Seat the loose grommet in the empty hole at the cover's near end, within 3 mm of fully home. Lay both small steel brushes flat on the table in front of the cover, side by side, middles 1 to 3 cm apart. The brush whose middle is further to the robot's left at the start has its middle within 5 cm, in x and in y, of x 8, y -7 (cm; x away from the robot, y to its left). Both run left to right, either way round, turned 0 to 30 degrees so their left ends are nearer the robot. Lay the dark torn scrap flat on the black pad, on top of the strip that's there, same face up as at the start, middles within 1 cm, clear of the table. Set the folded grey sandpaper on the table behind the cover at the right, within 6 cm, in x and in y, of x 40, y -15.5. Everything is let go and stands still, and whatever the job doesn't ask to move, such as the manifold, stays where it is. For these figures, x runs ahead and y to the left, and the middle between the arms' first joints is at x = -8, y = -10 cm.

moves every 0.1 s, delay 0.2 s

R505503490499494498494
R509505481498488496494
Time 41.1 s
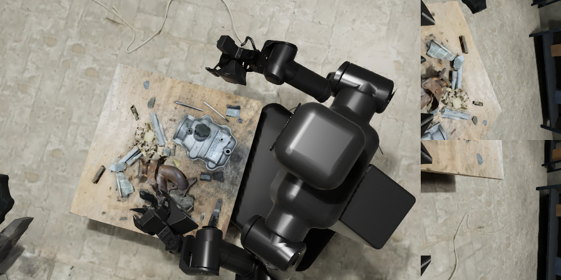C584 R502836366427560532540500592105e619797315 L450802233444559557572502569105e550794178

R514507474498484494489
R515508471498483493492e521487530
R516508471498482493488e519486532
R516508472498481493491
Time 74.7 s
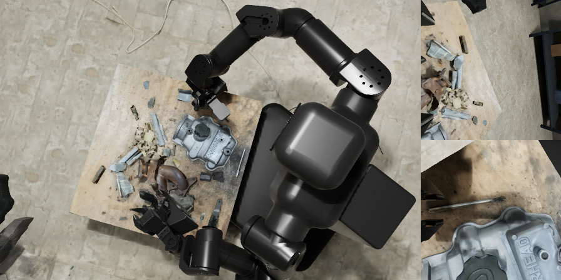C584 R503858322511599489427501432025e552747358 L450802233444559557572502569105e550794178

R505503498499495500500
R506503496499493500500e502506499
R507503498499493499500e502506499
R507503496498494499500
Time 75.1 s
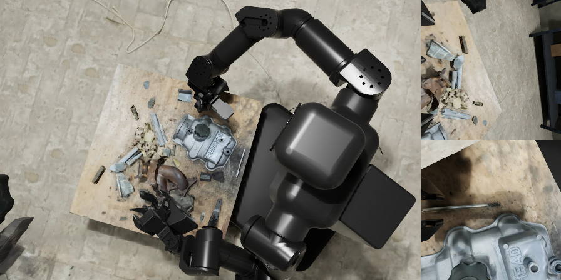C584 R505859322512599490432501426025e551748358 L450802233444559557572502569105e550794178

R504503498499496500500
R502502498
hold
hold
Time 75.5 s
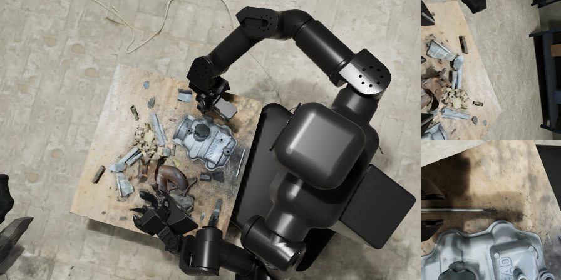C584 R506860321513599489437500423025e552749357 L450802233444559557572502569105e550794178

hold
R500509500
R500518500500501500500
R501520501
R502518501
R500510501
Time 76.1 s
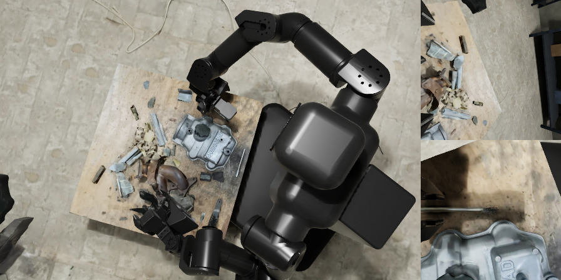C584 R506865320513598489436499423025e551752355 L450802233444559557572502569105e550794178

R500505501
R500501501500501500475e504506500
R500500500500501500475e505506501
R500499499500501500485
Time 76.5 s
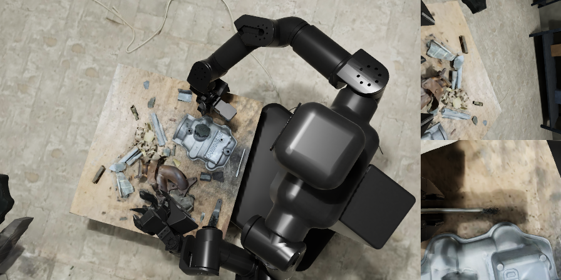C584 R506867321513599489436500423015e551754354 L450802233444559557572502569105e550794178

R500499499500500500495
R500492501500500500495
R499485501500500500495
R498473501
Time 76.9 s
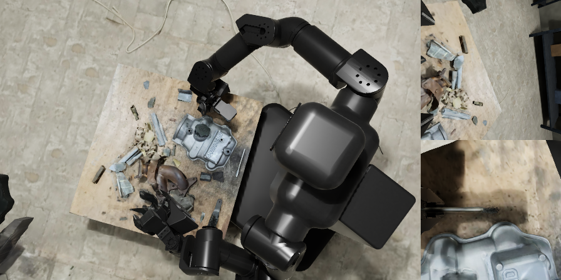C584 R507866320514598489436500423006e552753356 L450802233444559557572502569105e550794178

R497465501
R497475501
R496490501e505499505
R499498500e504504501
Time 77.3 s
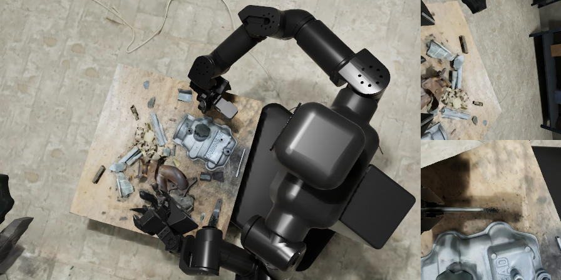C584 R507856321513598489436500423006e554750359 L450802233444559557572502569105e550794178

hold
hold
hold
hold
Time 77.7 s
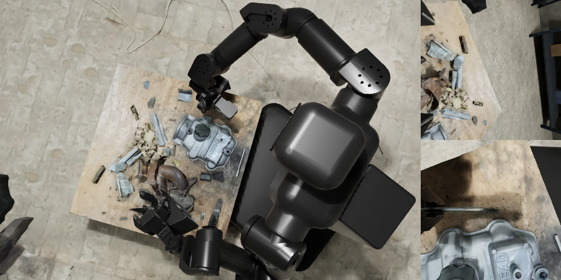C584 R507856320513598489436500423006e554749360 L450802233444559557572502569105e550794178

hold
hold
R504494492500505500495
R508489483500510500495
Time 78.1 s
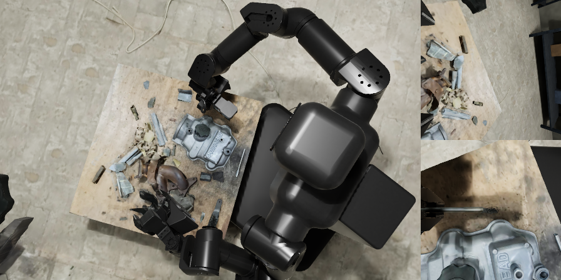C584 R507856320513599489435500424006e556749361 L450802233444559557572502569105e550794178

R513484472499512500495
R515482468499514500495
R514485473499511500495
R514488472499512500495
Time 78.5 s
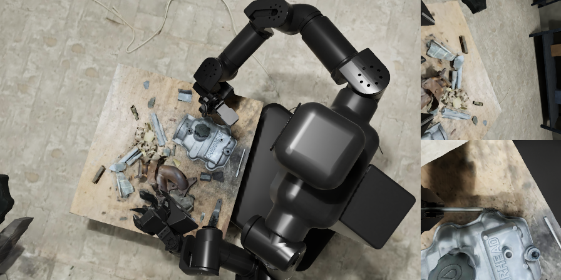C584 R510851313511599488423501436006e559749364 L450802233444559557572502569105e550794178

R515489470499514500495
R515490471498511500495
R515493470499511499495
R515494469500514500495
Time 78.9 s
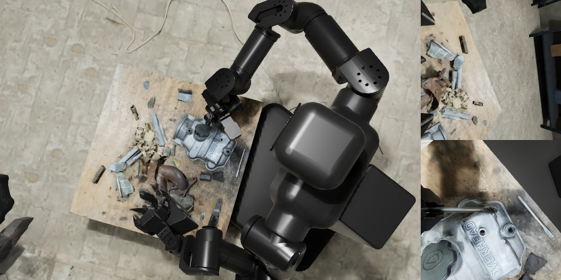C584 R516846302508599485412500453006e562752365 L450802233444559557572502569105e550794178

R515495469499511500495e503518493
R516497468498511500495e503521490
R516500466499514500495
R516499467498511499495
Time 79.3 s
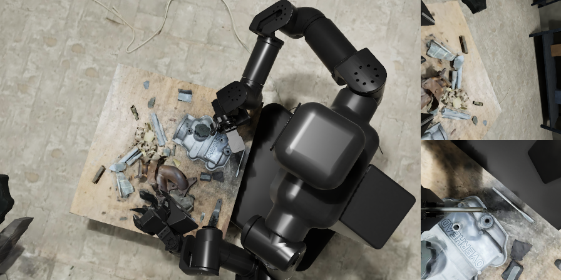C584 R521845291504599485404500471006e563758361 L450802233444559557572502569105e550794178

R517500466498512499495
R515502466499516500495
R515502470498510500495
R514507473498511500495
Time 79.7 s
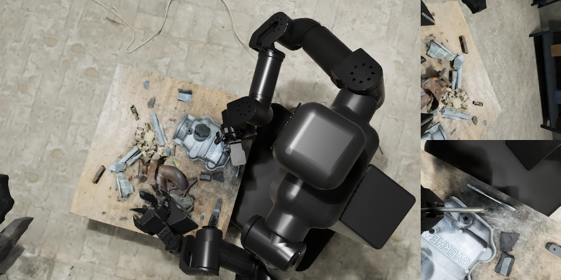C584 R526845281502599484401500489006e563766355 L450802233444559557572502569105e550794178

R512512475500517500495
R513523475499518499495
R510533481498518499495
R507527492499513498495
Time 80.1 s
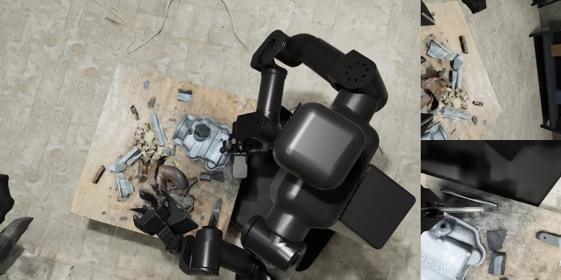C584 R530852271496599483401498512006e567778345 L450802233444559557572502569105e550794178

R506526495499511498495
R500529497500513500495
R502528499500509499495
R504521497499503499495
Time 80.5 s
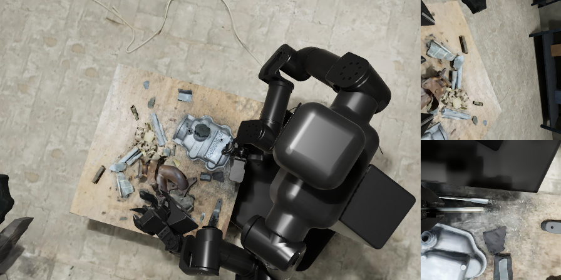C584 R531863270495599484404499528006e574787339 L450802233444559557572502569105e550794178

R500511499
R500506500
R499502501501500500514
R499501500501500500507
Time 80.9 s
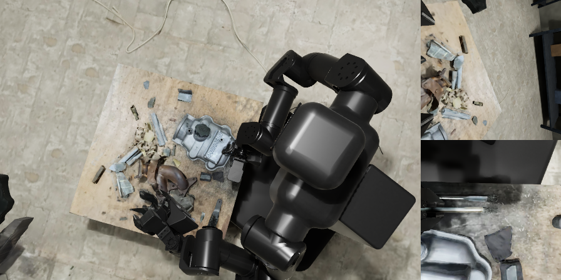C584 R531867270495598483404500530006e578789336 L450802233444559557572502569105e550794178

R499498499e503502497
R500497500e504502498
R500493499
R500489499
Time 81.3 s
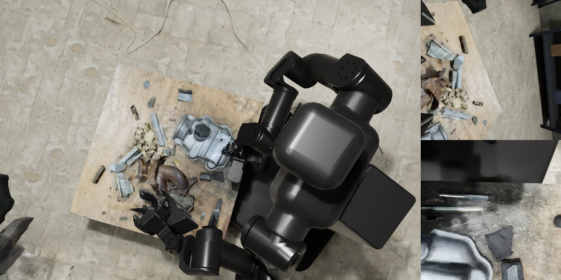C584 R531866270495599484405500530013e578789336 L450802233444559557572502569105e550794178

R499486500
R499485500
R499480500500499500511
R499474500500499500511
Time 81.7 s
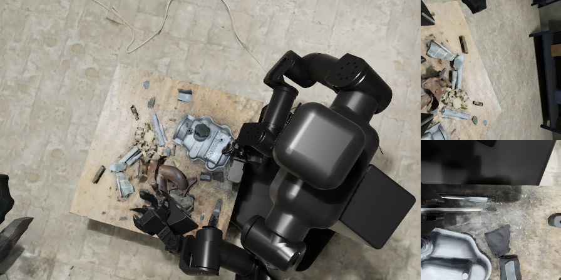C584 R531861270495599484405500530013e577789336 L450802233444559557572502569105e550794178

R498482499500500501508
R498493498
hold
hold
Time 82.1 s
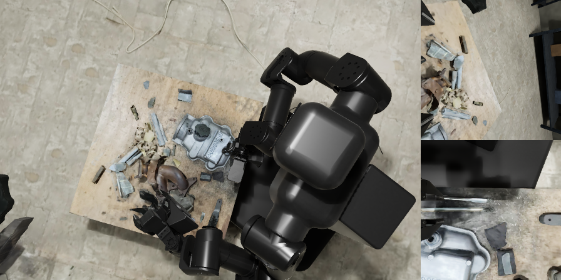C584 R531855270495599484405500530023e576788337 L450802233444559557572502569105e550794178

R496498494496506503500
R492497489492512505500
R493499486491515505508
R493501485492517504508
R495501485493518503510
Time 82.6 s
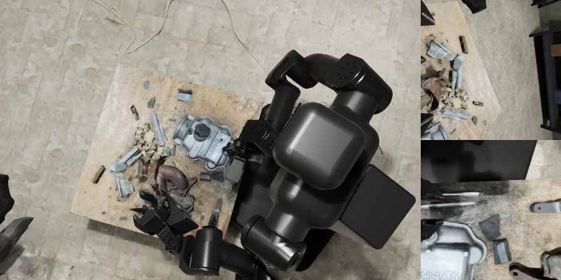C584 R528854267486597478409496542025e582791333 L450802233444559557572502569105e550794178

R496502487495519502506
R497504488496519502508
R497504487496519502505
R496504486496519501508
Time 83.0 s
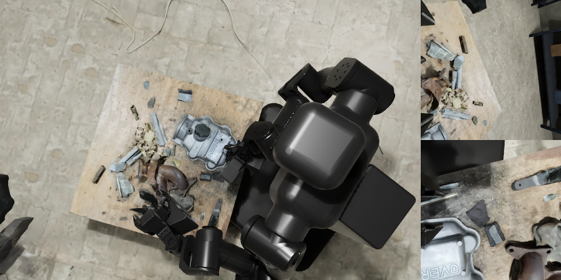C584 R524854262473593477425494566037e595798319 L450802233444559557572502569105e550794178

R495505485496519501505
R495505485496519502508
R497506486496519502505
R498506487496519501508
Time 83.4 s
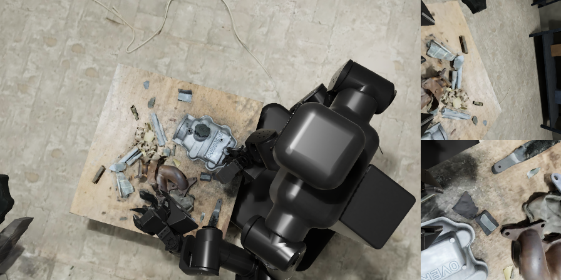C584 R520855257463591482445494584045e605799303 L450802233444559557572502569105e550794178

R498506488496519501505
R498506490496518501508
R496505495496518502506
R495505497497514502505
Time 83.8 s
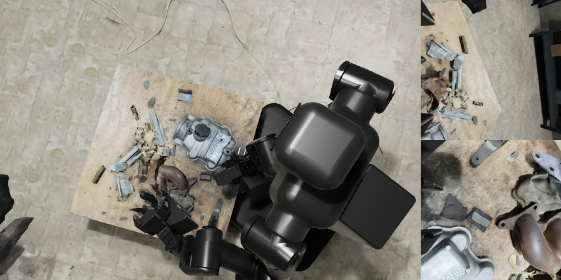C584 R518857252456589488469497595053e610798293 L450802233444559557572502569105e550794178

R498507497498510500500
R498507497499507499500
R497507497500507499500
R496507497500507500500
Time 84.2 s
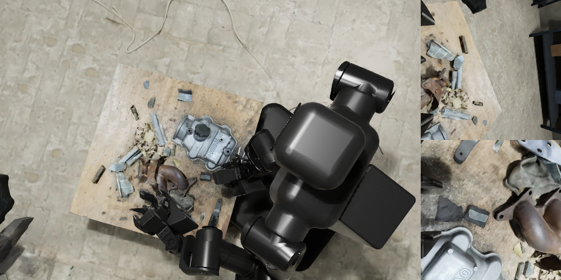C584 R517859251454588492482500598056e611798293 L450802233444559557572502569105e550794178

R497505497499505500500
R499503498
hold
hold
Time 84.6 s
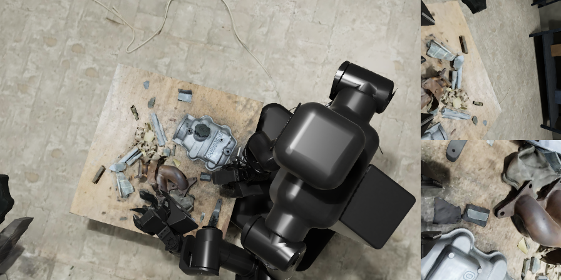C584 R516860250454588494489500599056e609798294 L450802233444559557572502569105e550794178

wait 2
R496508499
R492516499
R494519500
R497518500
